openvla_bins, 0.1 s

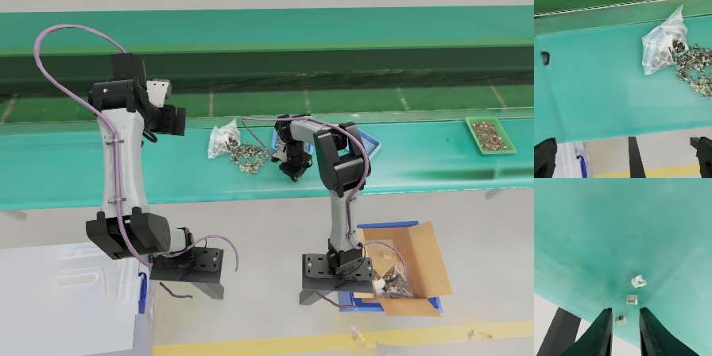R 104 -3 1001, 11 60 79, 65 -65 40, 17. L -269 -140 742, 0 0 100, 100 6 0, 90. Camera 894, 2 -48 -87

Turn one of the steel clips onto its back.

128 129 130 129 128 128 47 128 128 128 128 128 128 255
